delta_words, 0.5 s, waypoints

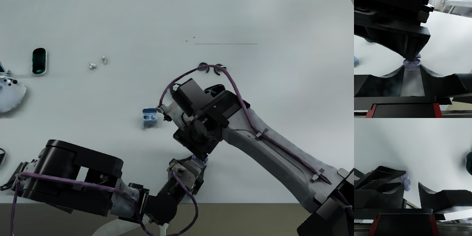R 66 654 226, -18 98 12, 62 2 78, 40. L 53 686 198, 60 7 79, 80 1 -61, 45. Camera 706, -1 89 45, 100 1 0

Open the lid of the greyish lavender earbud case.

R right 1 away 1 tipaway 0 close 23 L right 0 tipaway 0 close 17
